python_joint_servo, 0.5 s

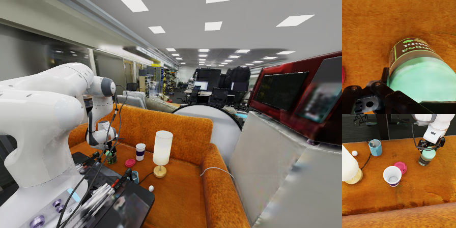R joints 32 69 3 -107 -37 175 59, 386 322 88, 0 -2 -100, -17 99 -2, 88. Camera -65 -427 817, 87 33 -35, 39 -92 10
arm.servo_j([0.556, 1.200, 0.055, -1.871, -0.649, 3.060, 1.027])
arm.gripper.move(0.088)

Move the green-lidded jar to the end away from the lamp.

arm.servo_j([0.492, 1.248, 0.103, -1.790, -0.643, 2.992, 0.957])
